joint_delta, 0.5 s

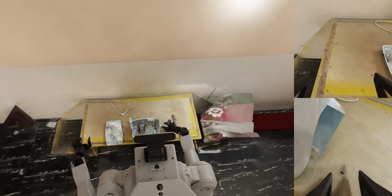R joints 12 -12 2 96 8 -10 50, 497 -141 38, 56 70 -44, 78 -62 0, 37. L joints -35 18 33 -112 22 20 22, 402 528 154, 92 1 -40, 1 -100 -1, 89. Camera -85 38 1514, 51 -3 -86, -9 -100 -2

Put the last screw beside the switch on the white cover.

R474515521455509515486501
